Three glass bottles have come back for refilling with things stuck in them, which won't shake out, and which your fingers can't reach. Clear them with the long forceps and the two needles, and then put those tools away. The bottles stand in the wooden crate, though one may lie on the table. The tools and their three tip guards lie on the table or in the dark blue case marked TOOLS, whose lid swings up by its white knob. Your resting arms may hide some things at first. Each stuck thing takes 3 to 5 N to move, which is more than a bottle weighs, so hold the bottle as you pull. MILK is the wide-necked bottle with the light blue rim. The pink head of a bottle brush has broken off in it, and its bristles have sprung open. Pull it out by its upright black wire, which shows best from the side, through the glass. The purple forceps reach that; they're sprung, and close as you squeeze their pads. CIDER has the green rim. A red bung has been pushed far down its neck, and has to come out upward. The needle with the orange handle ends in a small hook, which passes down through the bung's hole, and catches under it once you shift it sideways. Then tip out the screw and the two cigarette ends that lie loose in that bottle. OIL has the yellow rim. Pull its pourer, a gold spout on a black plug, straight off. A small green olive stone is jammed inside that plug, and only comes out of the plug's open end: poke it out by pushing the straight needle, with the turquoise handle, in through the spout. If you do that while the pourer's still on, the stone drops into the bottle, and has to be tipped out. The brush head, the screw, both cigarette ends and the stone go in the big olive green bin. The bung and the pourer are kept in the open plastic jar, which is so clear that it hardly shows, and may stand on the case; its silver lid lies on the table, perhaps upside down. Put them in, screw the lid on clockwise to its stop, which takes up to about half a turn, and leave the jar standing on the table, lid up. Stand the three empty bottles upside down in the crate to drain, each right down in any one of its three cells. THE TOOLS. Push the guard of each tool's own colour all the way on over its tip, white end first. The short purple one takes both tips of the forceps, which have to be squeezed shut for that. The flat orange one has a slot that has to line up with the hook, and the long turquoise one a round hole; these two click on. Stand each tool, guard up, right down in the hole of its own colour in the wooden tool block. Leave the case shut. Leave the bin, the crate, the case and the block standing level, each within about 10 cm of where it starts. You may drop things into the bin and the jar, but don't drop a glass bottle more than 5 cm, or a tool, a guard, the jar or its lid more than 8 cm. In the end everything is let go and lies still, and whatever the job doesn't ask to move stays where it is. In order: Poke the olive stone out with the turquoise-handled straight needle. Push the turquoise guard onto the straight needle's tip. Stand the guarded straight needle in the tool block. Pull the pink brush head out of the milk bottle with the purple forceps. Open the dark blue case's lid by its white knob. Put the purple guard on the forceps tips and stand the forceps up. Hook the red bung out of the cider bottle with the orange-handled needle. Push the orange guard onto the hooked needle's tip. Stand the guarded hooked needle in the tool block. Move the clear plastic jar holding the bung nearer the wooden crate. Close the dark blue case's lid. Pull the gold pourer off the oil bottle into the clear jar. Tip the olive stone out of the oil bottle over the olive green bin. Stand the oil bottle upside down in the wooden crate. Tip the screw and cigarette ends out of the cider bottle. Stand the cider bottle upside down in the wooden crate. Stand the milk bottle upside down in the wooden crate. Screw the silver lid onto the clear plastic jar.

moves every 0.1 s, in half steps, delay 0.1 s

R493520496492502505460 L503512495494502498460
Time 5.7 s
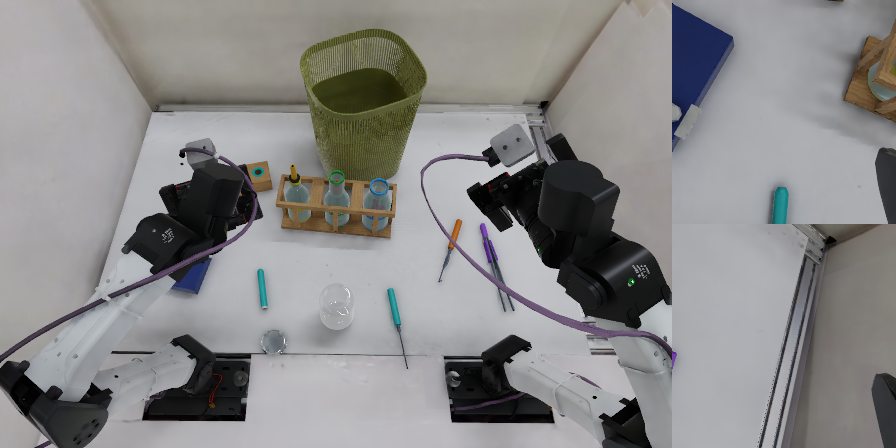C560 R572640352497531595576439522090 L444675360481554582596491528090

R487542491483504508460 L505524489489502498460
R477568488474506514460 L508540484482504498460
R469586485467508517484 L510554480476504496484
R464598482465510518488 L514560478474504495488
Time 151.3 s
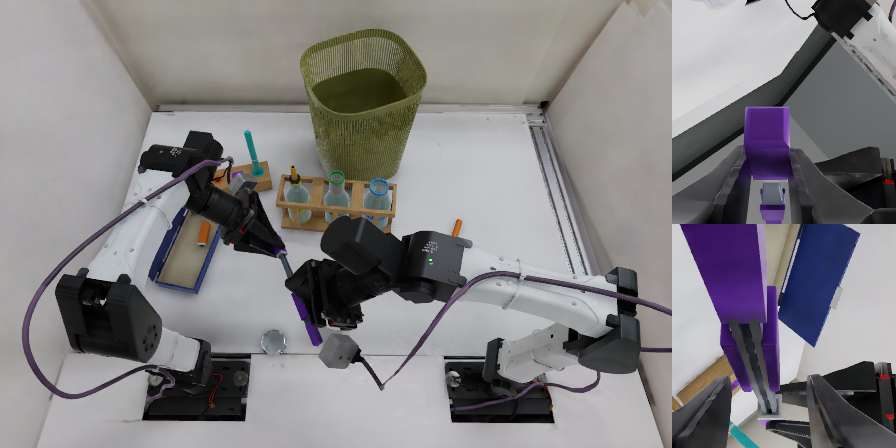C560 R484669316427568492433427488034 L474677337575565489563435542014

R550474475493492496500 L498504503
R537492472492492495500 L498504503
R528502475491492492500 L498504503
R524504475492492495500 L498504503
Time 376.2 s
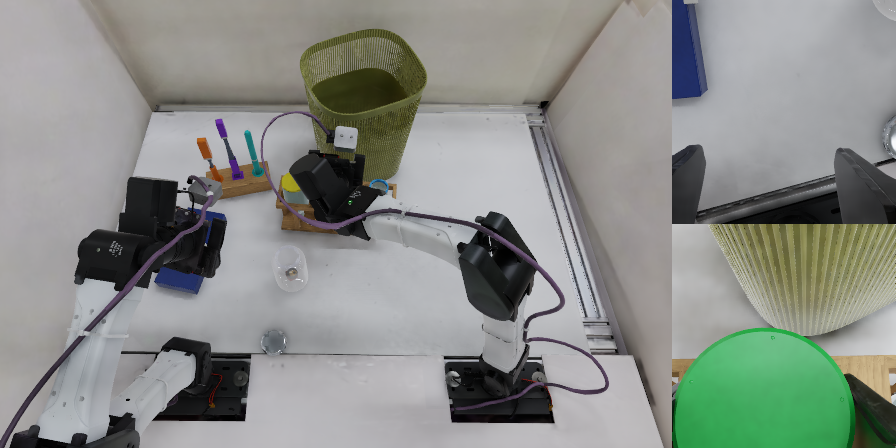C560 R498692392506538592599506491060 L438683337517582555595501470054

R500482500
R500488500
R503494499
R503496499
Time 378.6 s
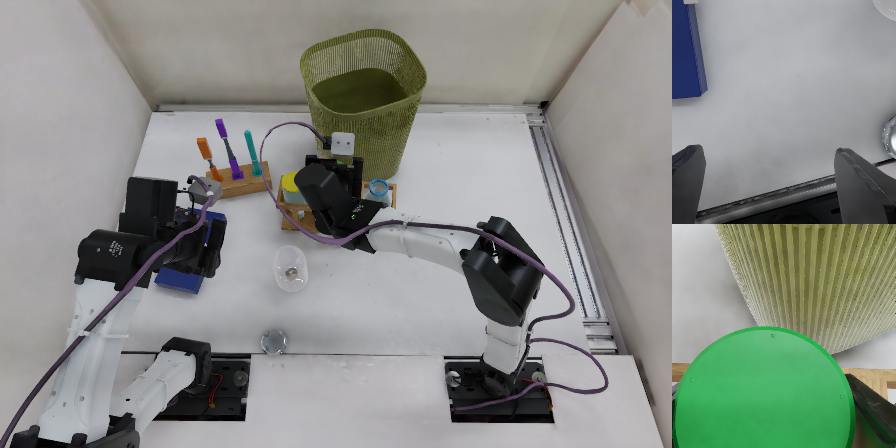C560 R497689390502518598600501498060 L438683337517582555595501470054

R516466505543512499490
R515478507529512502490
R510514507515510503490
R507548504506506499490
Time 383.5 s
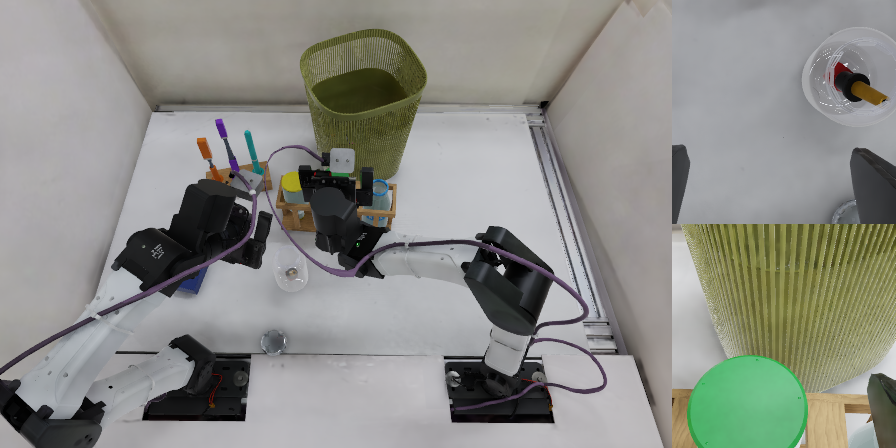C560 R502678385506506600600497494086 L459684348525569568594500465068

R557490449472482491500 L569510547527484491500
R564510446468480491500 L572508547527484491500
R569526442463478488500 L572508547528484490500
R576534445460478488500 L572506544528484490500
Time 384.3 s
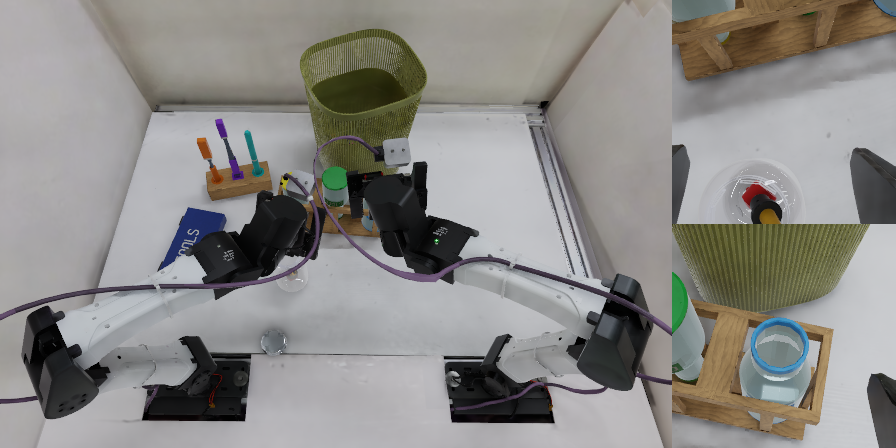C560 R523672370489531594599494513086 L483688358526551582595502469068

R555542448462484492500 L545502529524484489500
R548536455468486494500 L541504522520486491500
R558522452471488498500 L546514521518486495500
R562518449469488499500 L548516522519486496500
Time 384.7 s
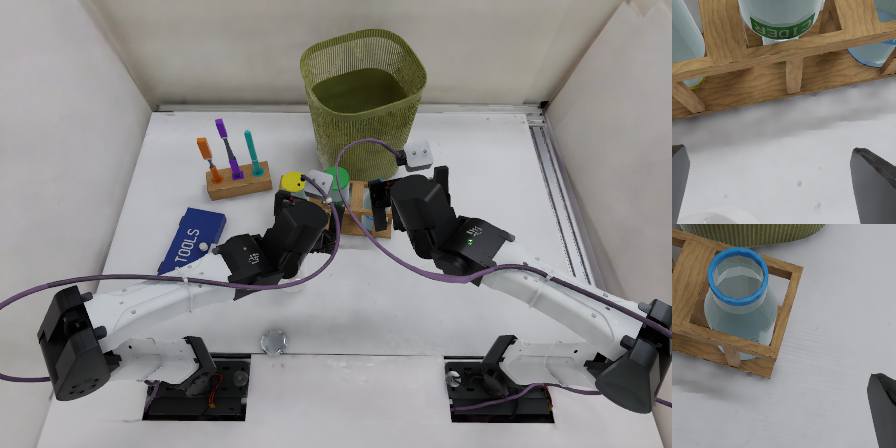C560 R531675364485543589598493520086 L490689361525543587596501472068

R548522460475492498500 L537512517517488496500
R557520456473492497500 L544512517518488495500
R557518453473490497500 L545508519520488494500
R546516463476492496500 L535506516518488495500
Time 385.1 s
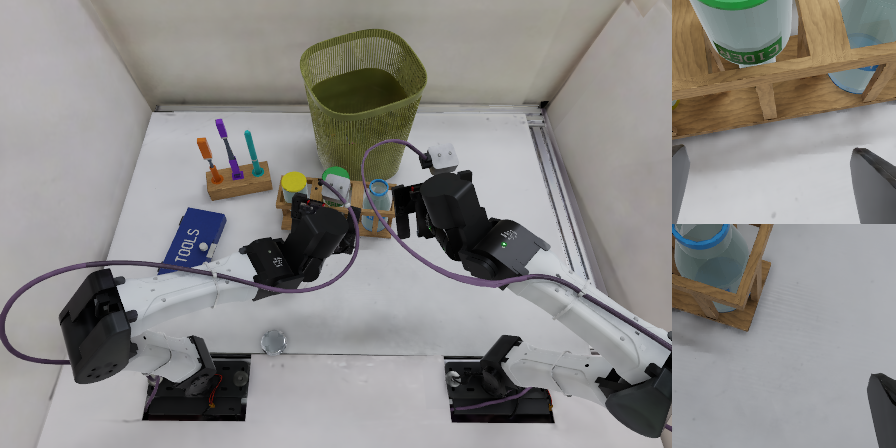C560 R540676358482554583597496524086 L498691364523537590597501475068

R555510459476492496500 L541512517518490498500
R556508455474490495500 L545506519521488497500
R540504464479490499500 L534500517518490498500
R549500458479492499500 L542500520519488496500
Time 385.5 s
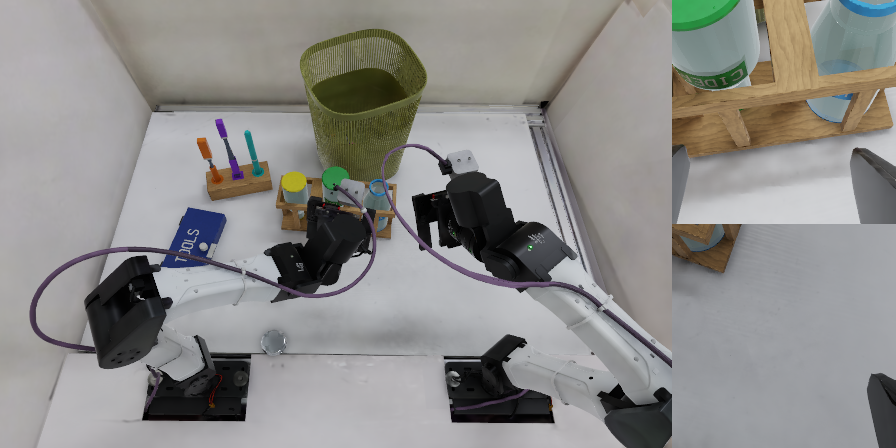C560 R551679354484563576597496523086 L505697366521532592597503477068

R547502450475488498500 L546484528523488491500
R556506443472488496500 L554476535526486489500
R557506446472488496500 L554480535525488490500
R536506452478486497500 L539478528521490490500
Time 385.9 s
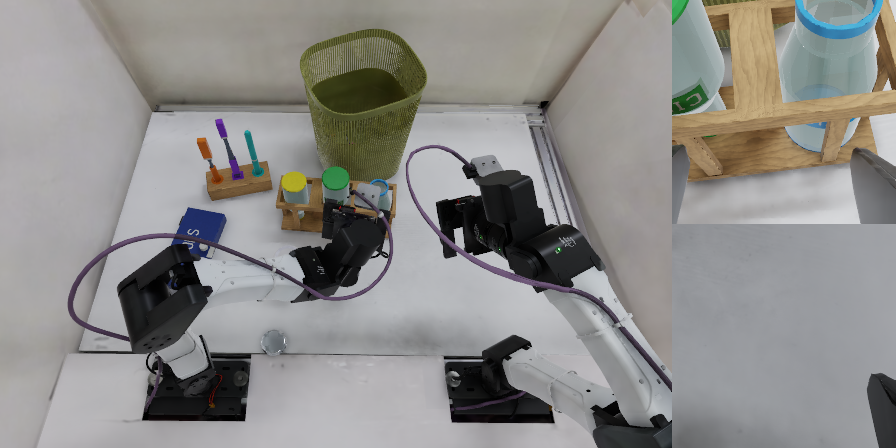C560 R561679347484571568597498524086 L512699371518525595598503480068

R524506456481486497500 L530474527518490490500
R518504464484486499500 L523472527518490490500
R517498470487490498500 L520474528514490493500
R516496475488492500500 L515482524513492494500
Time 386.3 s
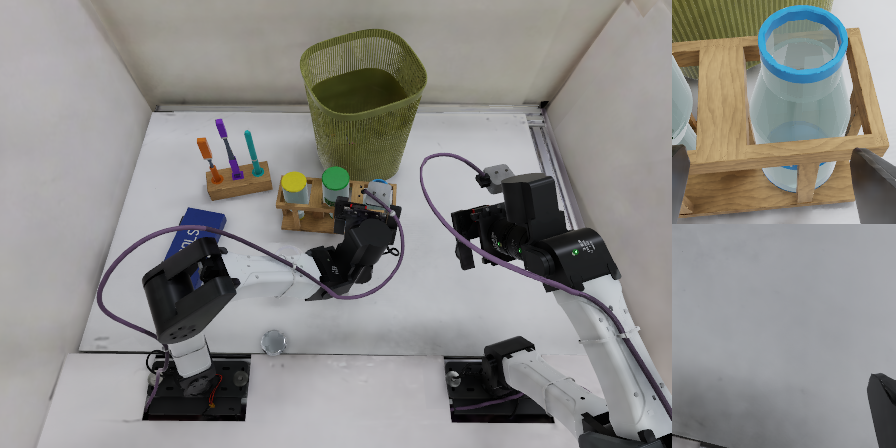C560 R566681342484578561596499527086 L517698374517518597598501482068

R506494483493492500500 L507484519509492497500
R505494484494492501500 L505486515509492497500
R508494488496494499500 L505486515508492498500
R509492487496494499500 L505488518508492498500
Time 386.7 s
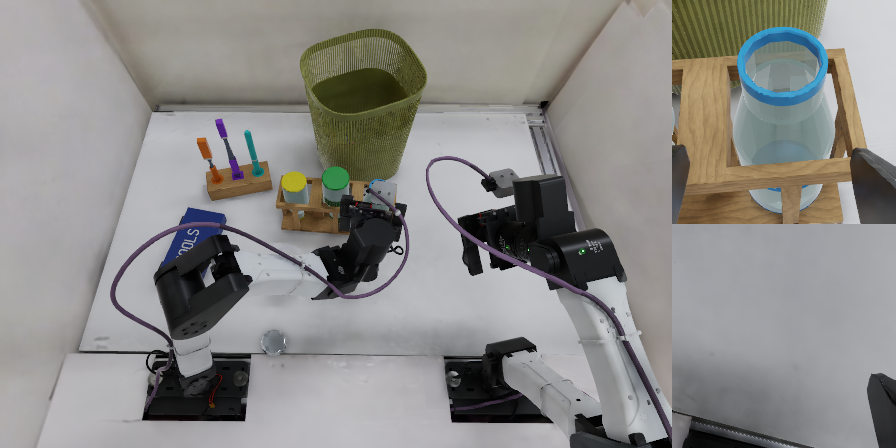C560 R568682339484580557596499528086 L519697376517515597599500483068

R509492487496496499500 L506490520508494498500
R507492490 L502492518507494497500
R503492492 L500490514506494499500
R499490497 L498488511504494498500
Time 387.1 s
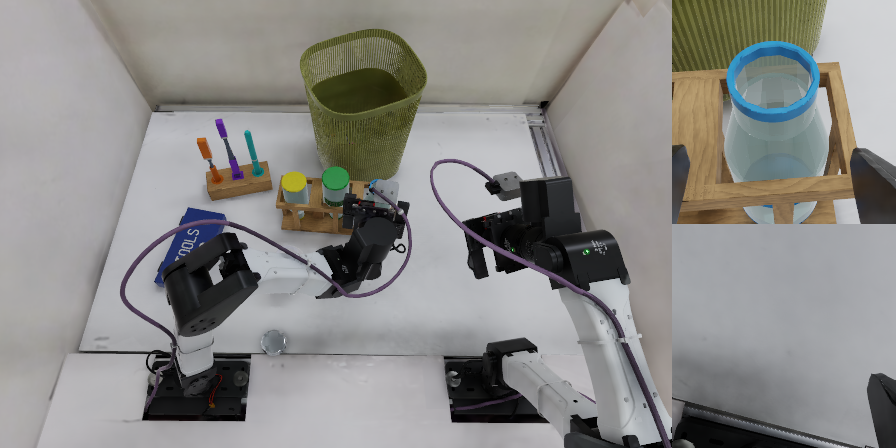C560 R570682338484582555596499529086 L520698378516513598599500484068

R496490499 L500488507504494498500
R494490501 L498490506503494499500
R496490502 L497494505
R496488502 L497494505
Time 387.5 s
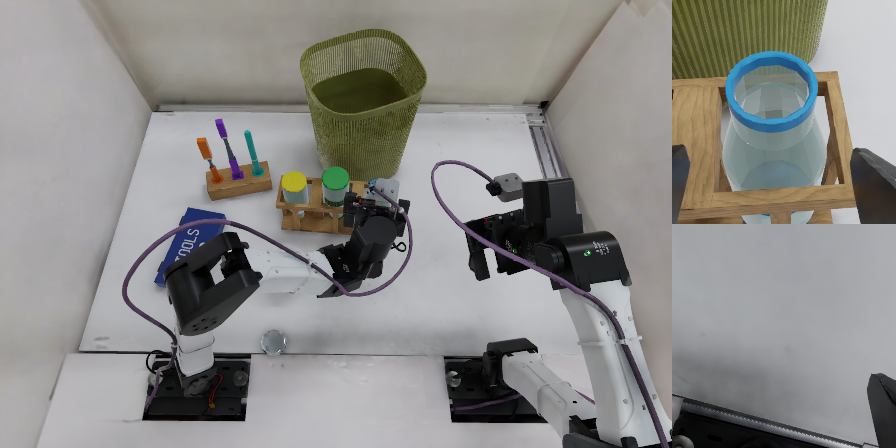C560 R570682337484582555596499530086 L520696378515511598599500485068

R496490502 L496498502
R496494502
hold
hold
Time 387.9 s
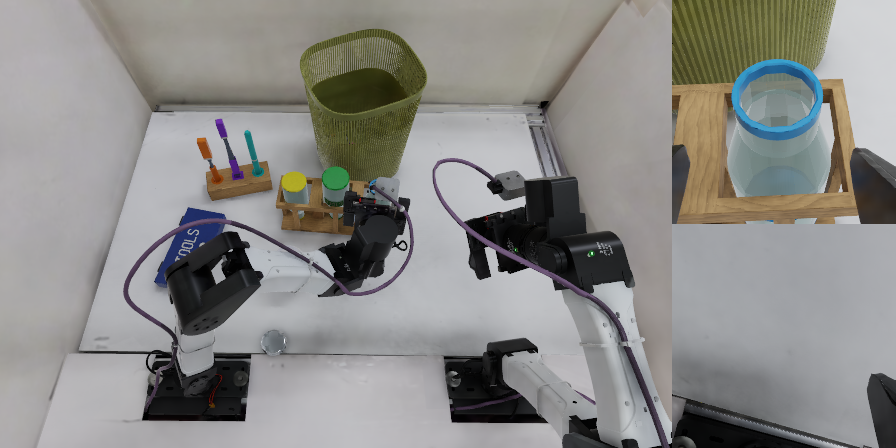C560 R570681337483581556595500530086 L520696379513511598599500486068

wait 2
L503504502
L506508506
L507512512
L508516517
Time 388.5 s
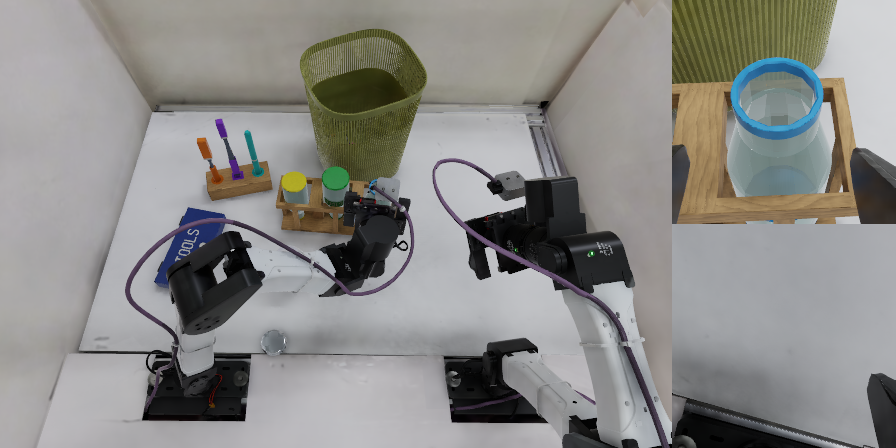C560 R570681337483581556595500530086 L520697379513511599599500487068

L508514524501504498500
L510512528
L510506521501506498500
L513500520499506497500
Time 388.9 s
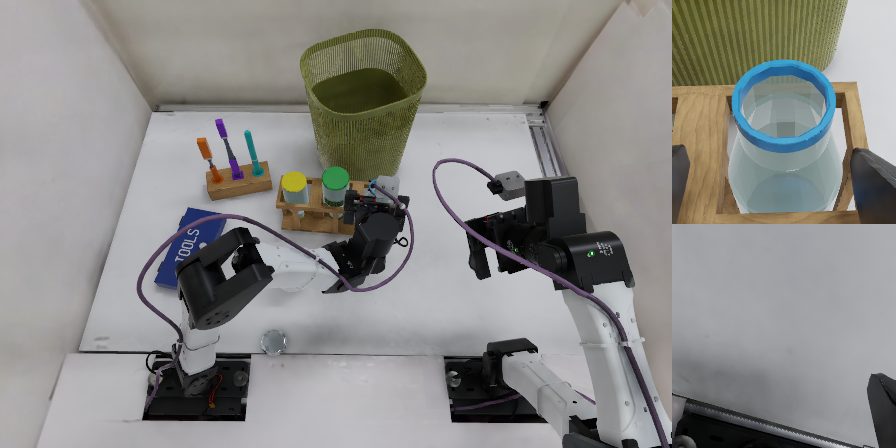C560 R570681337483581556595500530086 L520700383511511599599501489068

L513496516499506497500
L514496519499506497500
L511504519500506500500
L509508515499506502500
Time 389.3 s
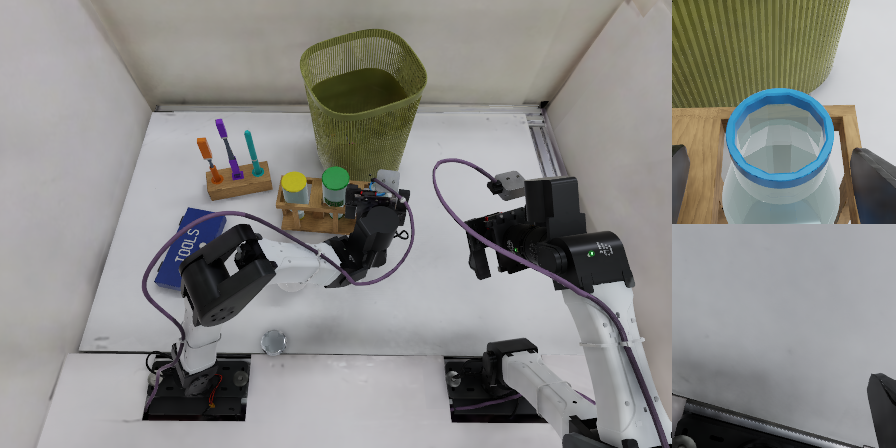C560 R570681337483581556595500530086 L521699387511510599599500489068

L510508514499506502500
L511502512500506500500
L511498509498506499500
L508500505498506499500
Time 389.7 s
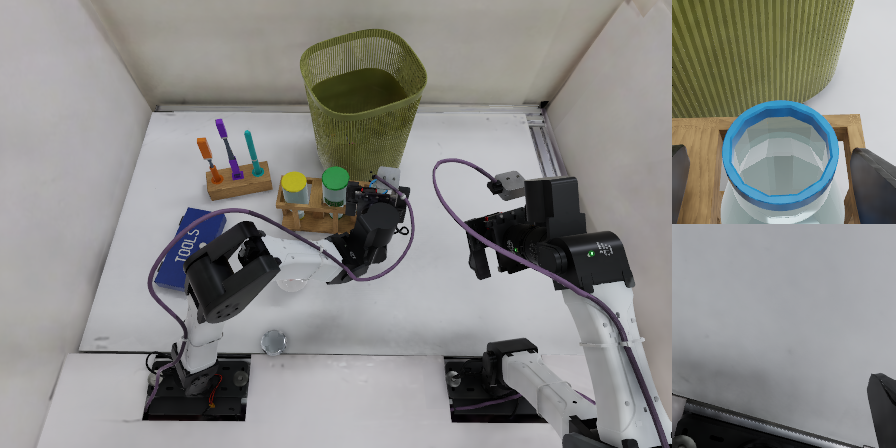C560 R570681337483581556595500530086 L521700388511510599599500489068

L509502501498506499500
L508504498498506499500
L508504498498506499500
L508504498498506499500
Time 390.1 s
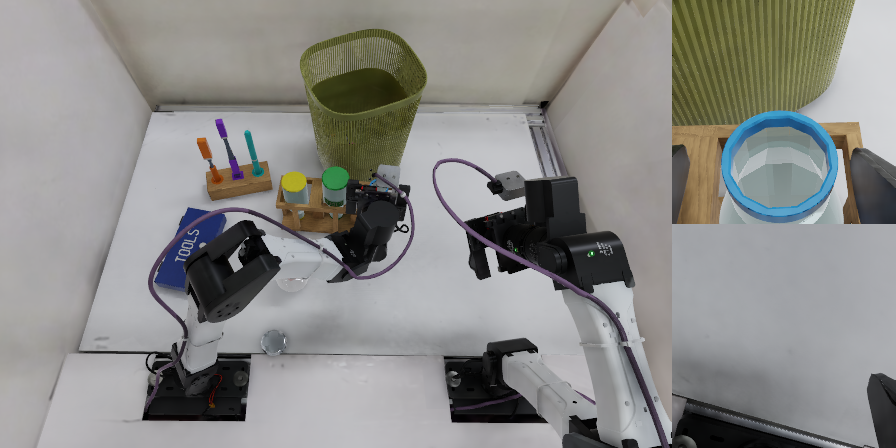C560 R569681337483581556595500530086 L521700389512510599599500488068

L506504499
L503504499
hold
hold
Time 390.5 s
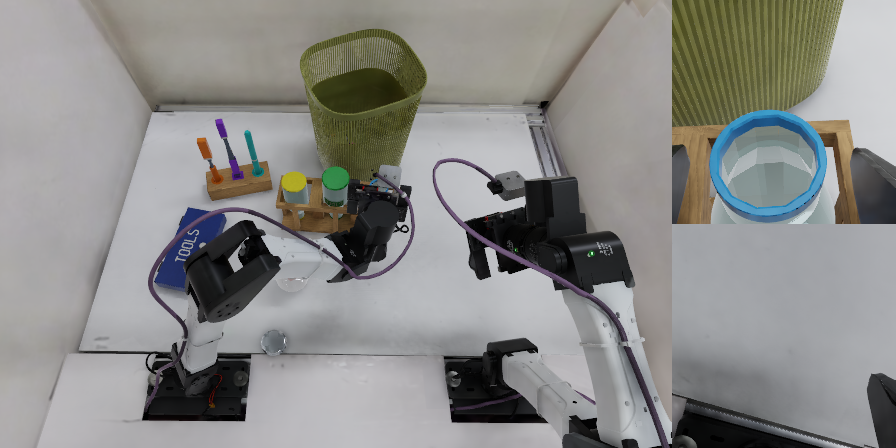C560 R569681337483581556595500530086 L522700389514511598599500486068

hold
hold
hold
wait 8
L498502499501500503460
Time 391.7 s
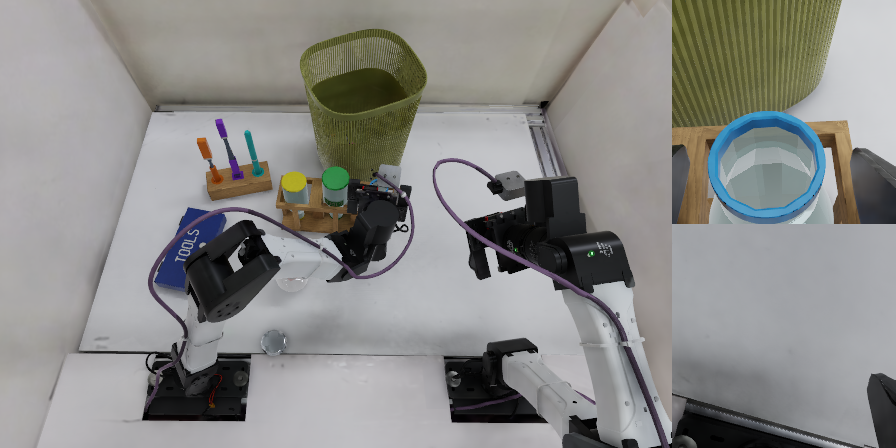C560 R569681337483581556595500530086 L522700389514511598599499486064

L498502499501500503460
L498502499499500502469
L499502497499500502486
L501502498499500502486
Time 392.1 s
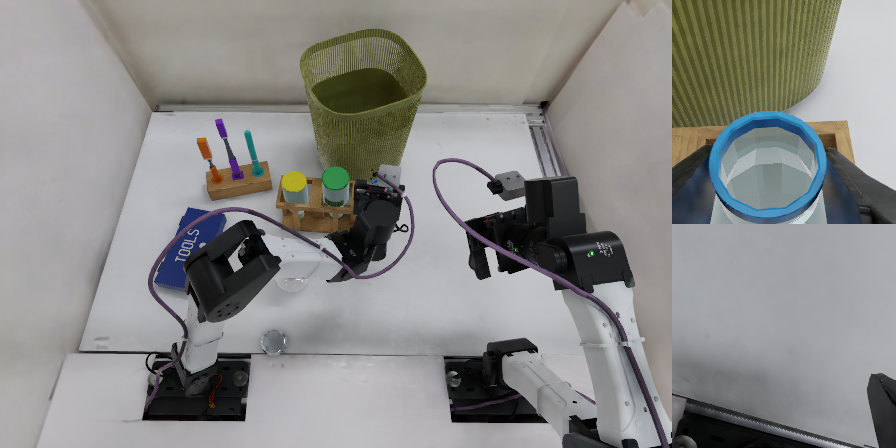C560 R569681337483581556595500530086 L522700389514511598599499486042

L501502498499500502486
L501502498
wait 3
R497494505501504506500 L498500499
R495486508504508512500 L498498499498500503490
R489476514508514517500 L497486498498500506490
R485466519512516522500 L497474498497500508490
R480458523516520527500 L495448497497500508490
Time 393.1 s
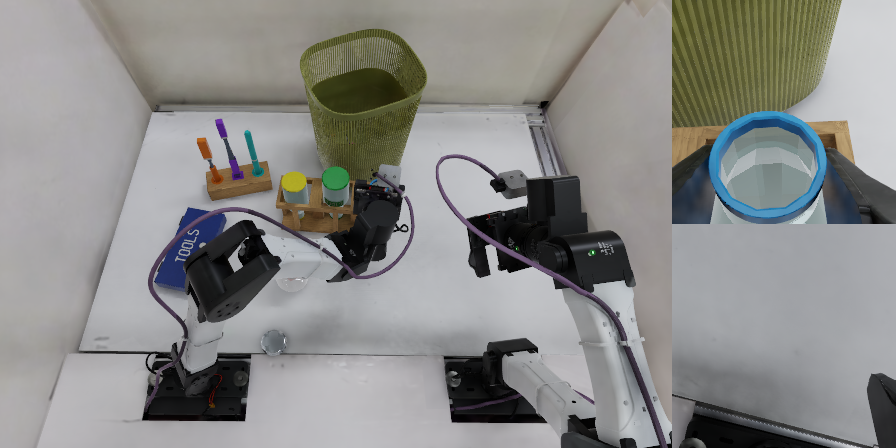C560 R569679338482580557597504525086 L522700389514511598599499486042

R481454526518522531500 L495426497497500508490
R480450527519524534500 L493394496498500506490
R480444527520524535500 L489364498
R479438529523524539500 L486336500507496500490
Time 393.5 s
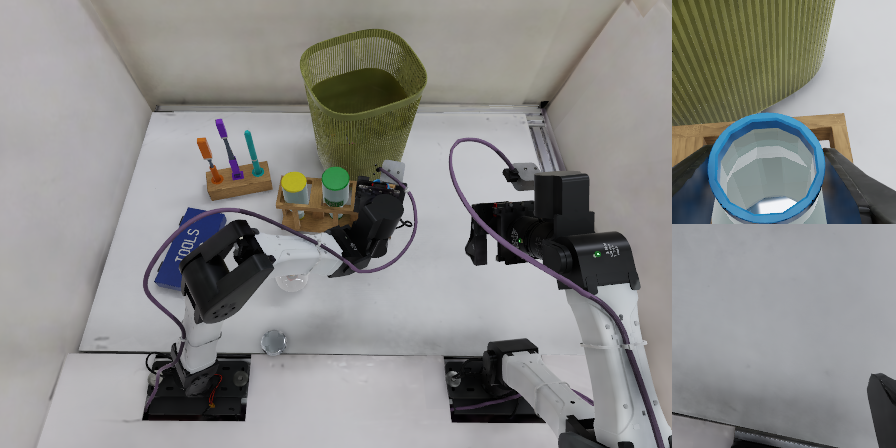C560 R567675341480574564598515514086 L523699388516519597598504483042

R478436531523526539500 L482310502512492496490
R480434530522526540500 L479294503515492491490
R479432532523526541500 L478266507521490485490
R479430532523524541500 L483244504528488464490
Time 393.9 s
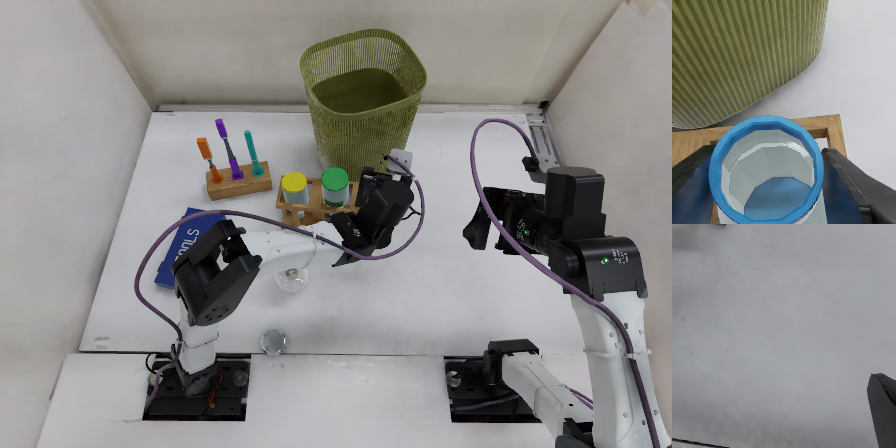C560 R565668345477566572595530503086 L524695387516529594598510480043

R482430531523524541500 L488226500534484441490
R482426531523524541500 L488234497536480416490
R485424531524524544500 L492280490529480404490
R485424531524524544500 L500332486522482397490
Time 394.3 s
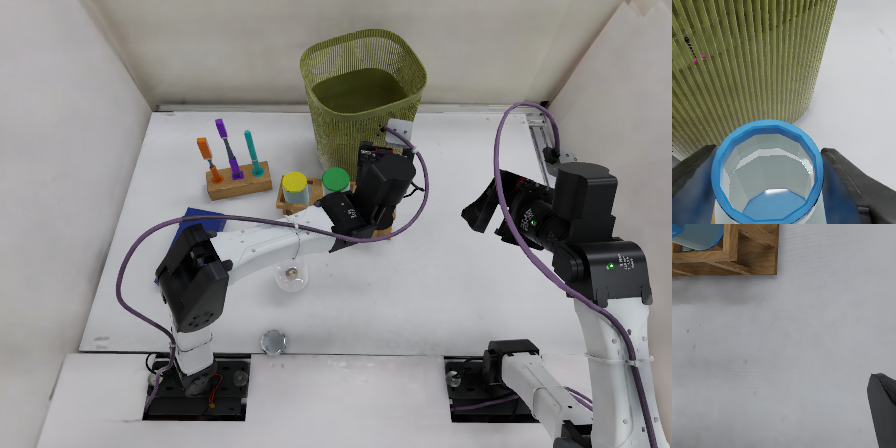C560 R563661348476556579588547494086 L522670388515518597599493486042

R488424530524524544500 L511356483519484390490
R489424528524522544500 L512360477519486383490
R489426528523520541500 L509356475519486379490
R490426527523520541500 L501360472519486376490
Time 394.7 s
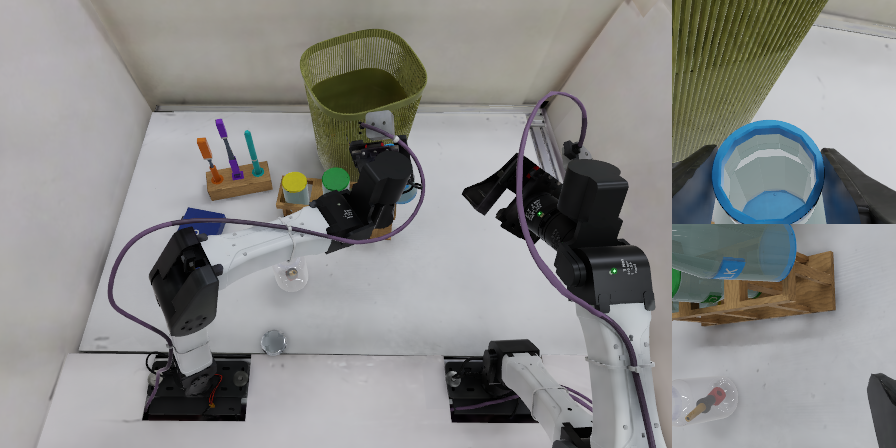C560 R562653352476545586576564488086 L525665386514513598591460492042

R491428525522518540500 L500366471517488375490
R492428523522518540500 L498374470515488374490
R494430524520518539500 L499380468515490374490
R496430524520518539500 L497378467515490371490
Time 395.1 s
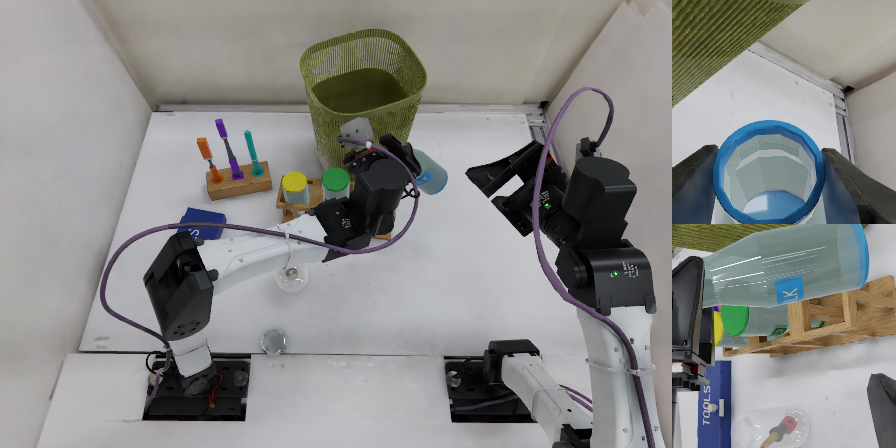C560 R561645355477535591560579485086 L528660383512506599566425497042

R496430524522518540500 L495376468516490369490
R496430524522516540500 L492372468515490367490
R497432522520516539500 L490374467515492367490
R499440521519514536500 L489382466513494373490
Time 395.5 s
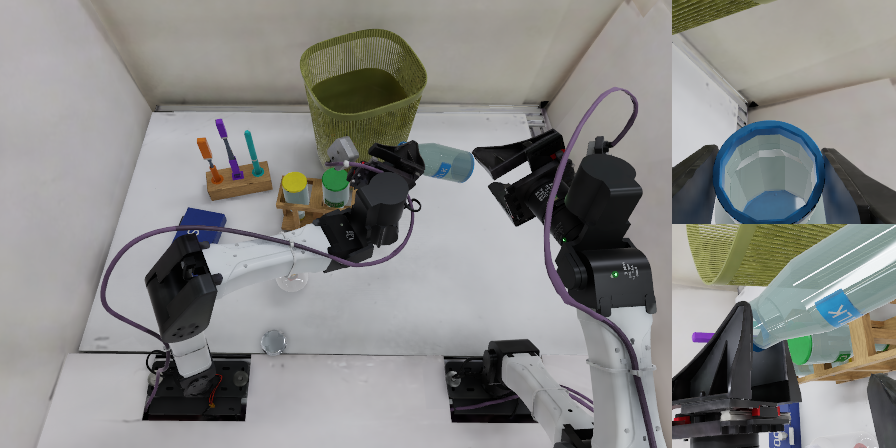C560 R561639358478526594545588486086 L530656380509502600534406499042

R499444521517512533500 L489392466515496378490
R499452516516510530500 L487402468513498392490
R499460516514510526500 L487408468512500401490
R499470509512506518500 L488420475512500422490
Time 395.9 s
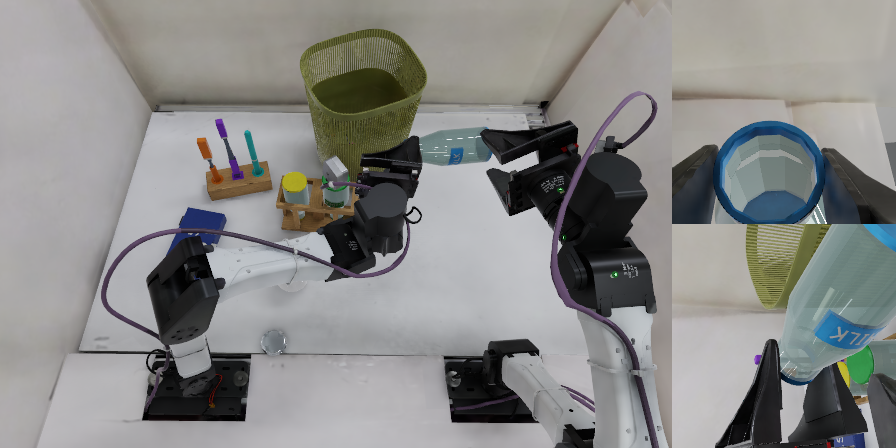C560 R561633360481517597531594489086 L531651377507497600498400497042

R499482509508504510500 L486428481510500440490
R500492507507502504500 L487434487512500453490
R501496506 L488440490509500461490
R501496503 L489442488510500463490
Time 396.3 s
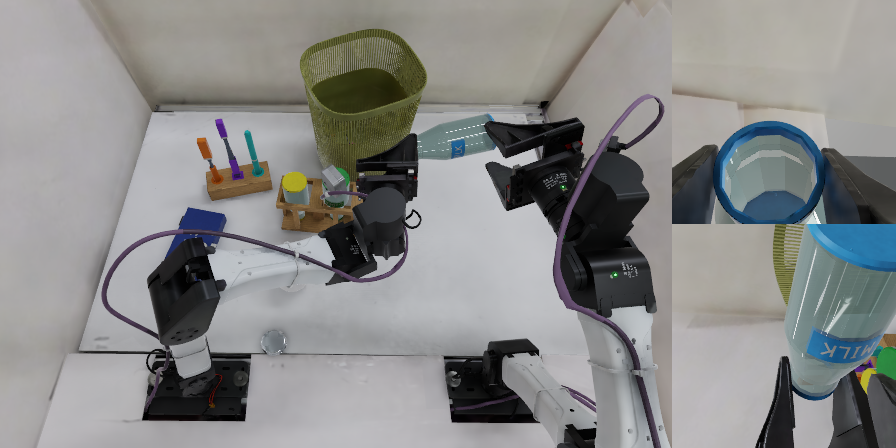C560 R560630360481515597527596491086 L530649376505496600487401497042

R499498504 L490444489510500466490
R501500506 L490446489511502469490
L492452490509502475490
L493460493508502481490
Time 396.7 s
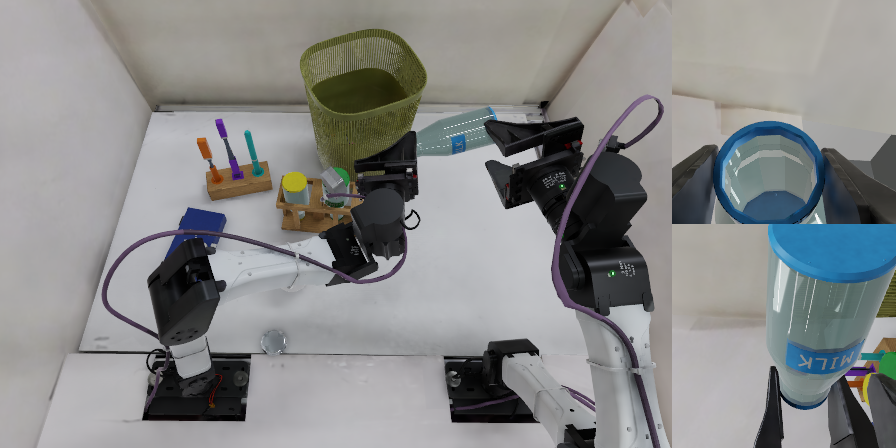C560 R561631361481513597526596492086 L530646375504493600478403494042

L493470496506500487490
L495478497503500492490
L495484497
L497490498
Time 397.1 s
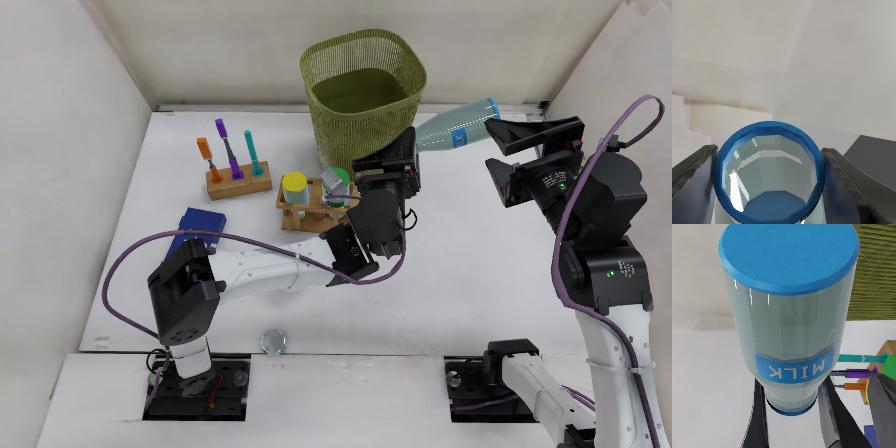C560 R561630361481513597526596493086 L530643375504491600472404493042

L497490498
L496490499
L497492501
L497494501
hold
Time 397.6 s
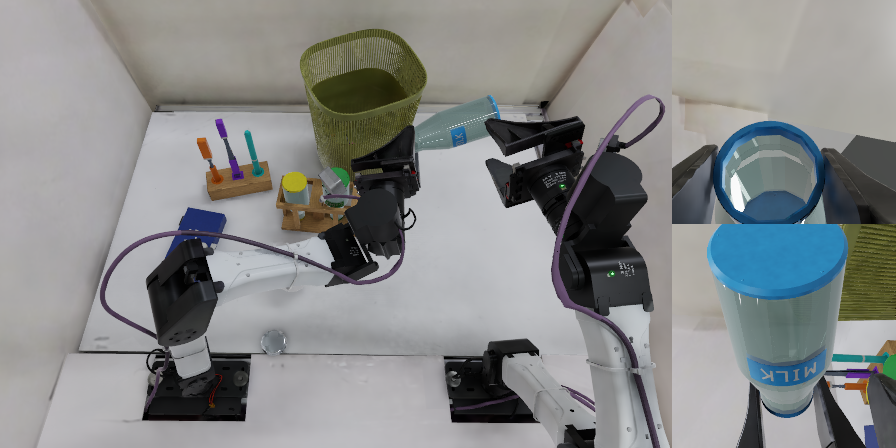C560 R561630361481512597526596493086 L529642374504491599472404492042

hold
hold
hold
L502496501
